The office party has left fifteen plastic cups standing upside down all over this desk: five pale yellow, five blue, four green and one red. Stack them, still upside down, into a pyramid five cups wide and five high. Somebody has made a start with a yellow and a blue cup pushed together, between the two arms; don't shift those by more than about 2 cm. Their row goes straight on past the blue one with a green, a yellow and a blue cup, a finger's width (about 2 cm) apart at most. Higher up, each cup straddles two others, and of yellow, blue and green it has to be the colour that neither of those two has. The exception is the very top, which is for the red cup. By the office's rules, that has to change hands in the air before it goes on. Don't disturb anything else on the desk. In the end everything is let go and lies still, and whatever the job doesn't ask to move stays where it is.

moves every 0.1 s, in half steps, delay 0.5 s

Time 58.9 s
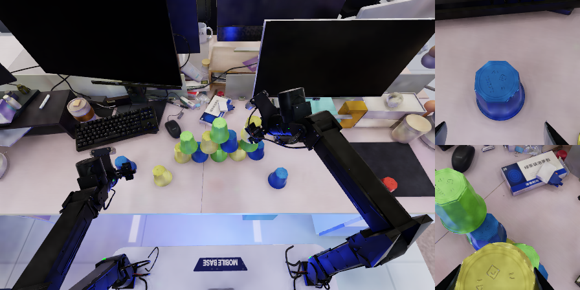C559 R528641353455572553576499565053 L408677331485570570598500520071

hold
R491502510 L498506506500498500517
R484504518 L496512513500498500517
R471514533 L493528527500498500509
R463520543 L492538539
R469528536503500499490 L490538543
R481534527 L490534545
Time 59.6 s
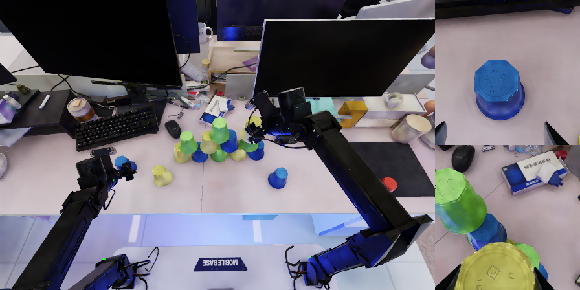C559 R528641354455572553576499565053 L408678331485570570598500520075

R491532516 L492524539
R495532509 L493516534
R496522505 L495508523
R498512506 L497504516
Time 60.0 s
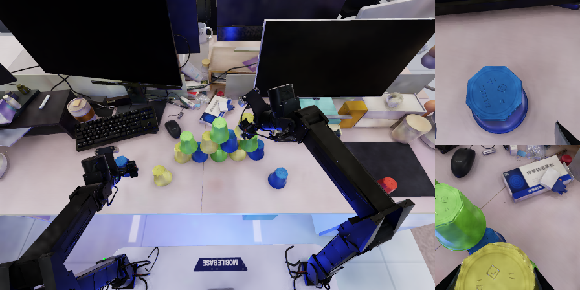C559 R521645360454572552575499567053 L406686337486571569598500521087

R499504504 L499498510
L498496506
L499496504
L501496504
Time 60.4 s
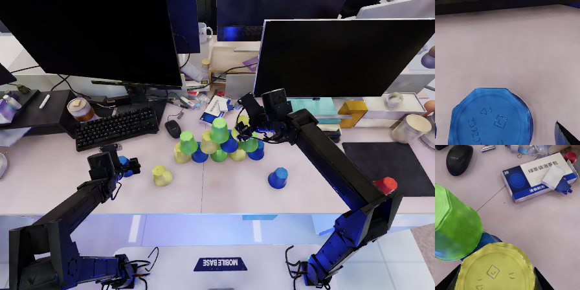C559 R520650361455572552575499567053 L405691342485571569598500521087

L501496504
L499496502
hold
hold
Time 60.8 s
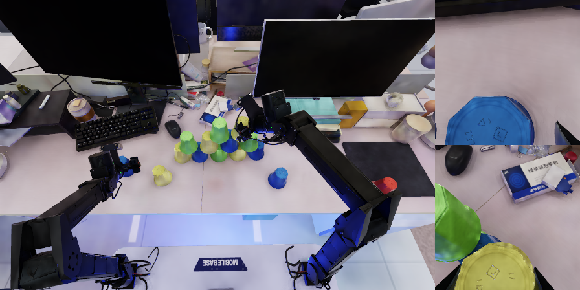C559 R520651361454572552575499567053 L405691343485570570598500521087

hold
hold
hold
R500500500500500500519 L499498502500500500460
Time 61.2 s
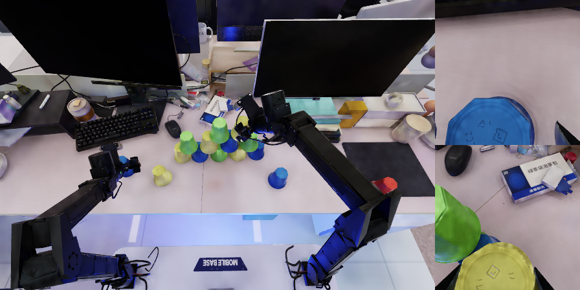C559 R520651362455572553575499566053 L405691343485570570598500521087

R500500500500500500519 L499498502500500500460
R500500500500500500513 L500500500500500500467
L501502498500500500486
L501500498500500500487
L501502498500500500487
hold
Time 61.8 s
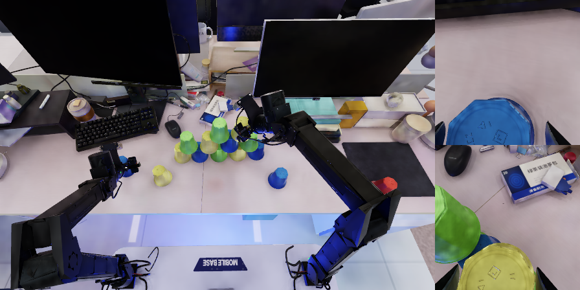C559 R520651362455572553575498566063 L405691344485570570598500521064

R506490494 L500484500
R513482485 L501468498
R526464471 L519430500500508500490
R536454461 L536406499498514499490
R546474448496506499500 L570400499497528501490
R552498441496510499500 L594412496494538500490
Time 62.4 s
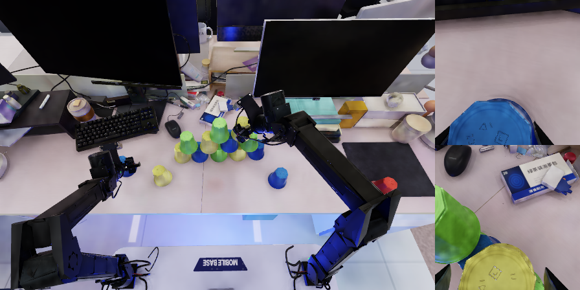C559 R520651362455572553575498566070 L405690344485570570598500521054

R562536432496520499500 L611426495494546500490
R571558430498526499500 L614432497496546501490
R574566431499532502500 L618440498496548501490
R574566433501532503500 L618440498496548501490
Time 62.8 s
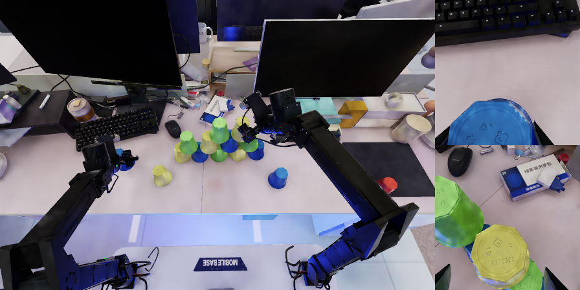C559 R525644356455571554576498565070 L409675345488568572599500516054

R572566433504532501500 L620446500496550501490
R572568433502532501500 L620450500496550501490
R571566436502532501500 L619456502497550501490
R570564438502532501500 L618458504497548501490
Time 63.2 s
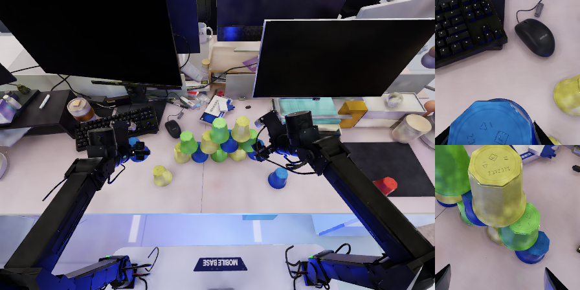C559 R537651342463573558583499555070 L429659346509569572599500488054

R557556453500526500500 L603468506497540501490
R546552468500522500500 L588476507497534501490
R527538488500514500500 L558492508497522501490
R514528502500508500500 L537502510497512501490
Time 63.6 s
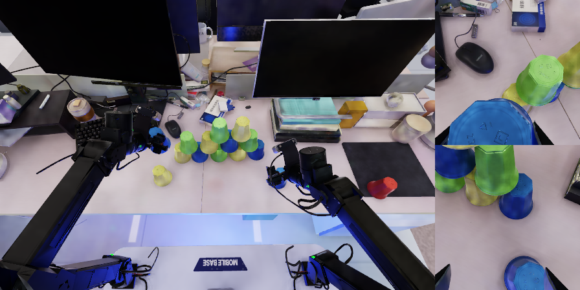C559 R553666325476572565593499536070 L454646348533569564589500454054

R504512508 L518504504498506499490
R503506505 L506500500
R503502503
R501502503
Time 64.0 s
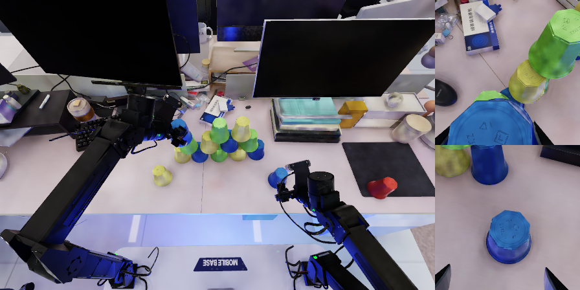C559 R561676318484572568597499523070 L470641351545570556578501437054

R502502501
R504502501
R504502501
hold
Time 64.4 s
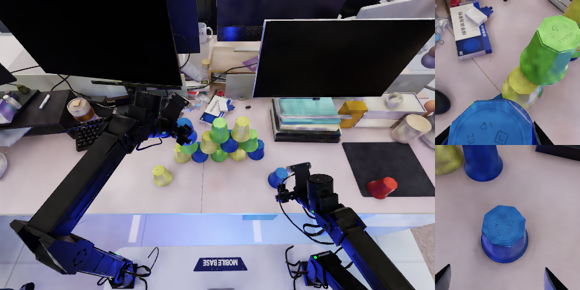C559 R561678318486571568598499521070 L473641352546570554576500435054

hold
hold
R499508508499500497517 L508502509
R498514514500500500517 L515504518
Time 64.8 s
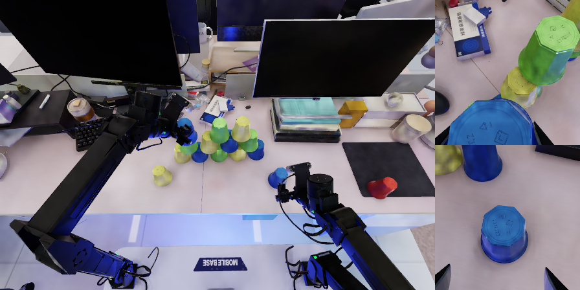C559 R562678319486571568598499521070 L473641352547570554575500434054

R495526528502500501510 L529514534
R494538540 L536520545
R490540545 L530530539
R490534545 L519536527
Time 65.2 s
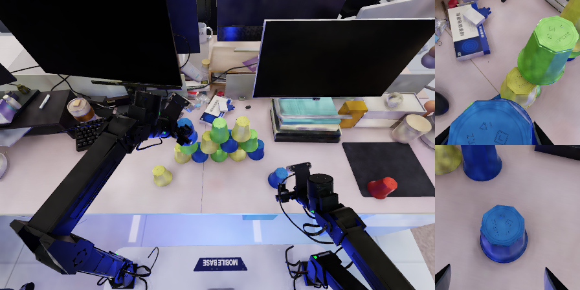C559 R562679319486572568598499521077 L474641352547570554575500434054

R490528539 L510534516
R492522531 L503534509
R493514521 L500524506
R496508513 L500514506
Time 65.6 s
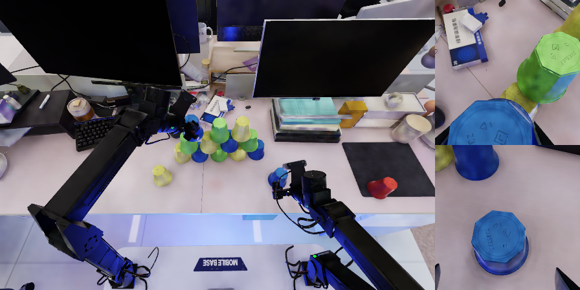C559 R561686325487573567598499520087 L480645358548570552574500433054

R496502507 L498508506
L499506504
L497506503
L497504503
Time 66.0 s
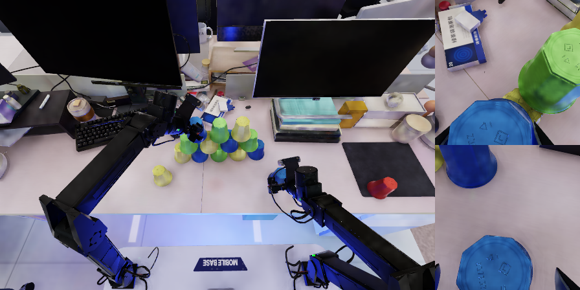C559 R560690330487572568598499520087 L481650360548570553574500433054

L497504503
L499504502
L499504502
L497504503
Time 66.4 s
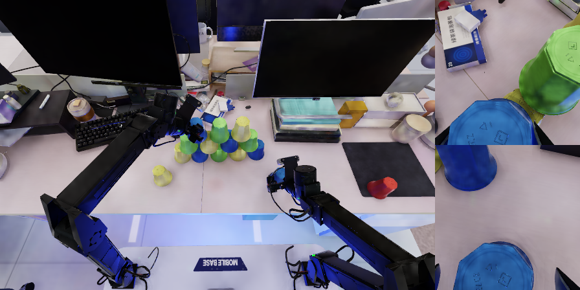C559 R559691332486572568598500520087 L481651360548570553574500433054

L497504503
L497504503
L497504503
L499504502
L499504502
R500500500500500500460 L497504503499498502518
R500502500500500500460 L497504503499498502518
R500500500500500500466 L497504501499498502513
R500500500500500500485 L497506501
R501500498500500500487 L497506501
R501500498500500500487 L497506501
R501500498500500500487 L497506501
R501488498 L491496495
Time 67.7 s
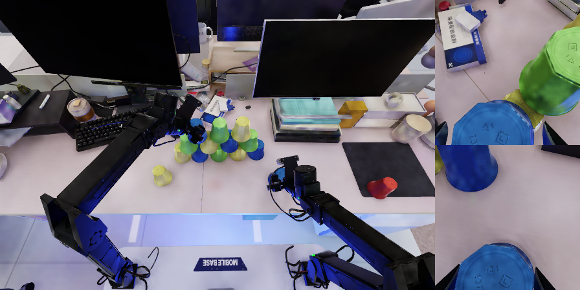C559 R559691332486572568598500521054 L481651360548570553574500433070

R501474498 L487488489
R494440500 L475468473
R489414501498498499490 L463450463
R472394504496494499490 L454466454502492501500
R459390504494490498490 L449492448500488500500
R445388508494488498490 L439532443497480501500
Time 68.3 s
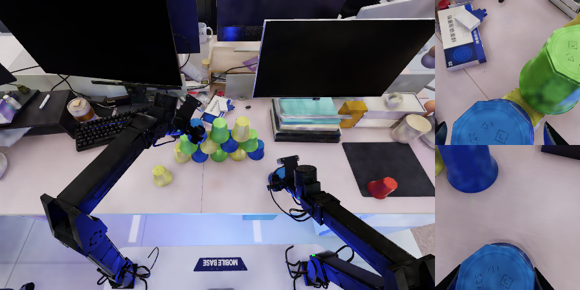C559 R559690332486571569598500521053 L481651359548571553574500433071

R442394511494488498490 L428554441500470500500
R437400513492486498490 L425568438500466500500
R432402516495486496490 L425568440503464499500
R428404521495486496490 L424568442503464499500
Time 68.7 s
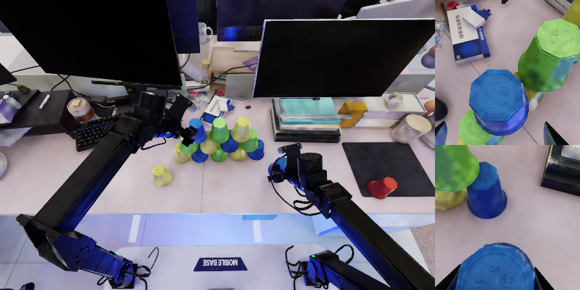C559 R555670334483570570597499525053 L474643352547570554576500435071

R425408524495486496490 L424570442503464499500
R425418531494486498490 L427568445502466501500
R426426533494486498490 L431564446502466501500
R437448532495488496490 L443556461502472501500
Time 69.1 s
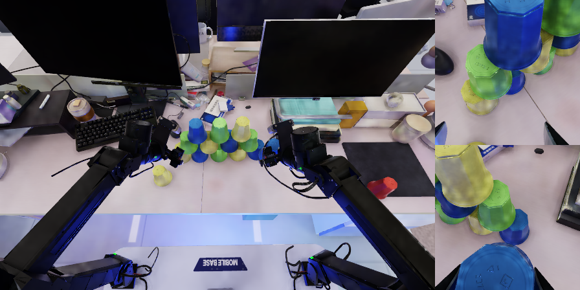C559 R540644339474570567593499537053 L460656336535571561586500450071

R447466529495488496490 L454552475502476501500
R466490521495492496490 L471538493502484501500
R479502512 L484526505502490501500
R491504503 L493512510503494499500
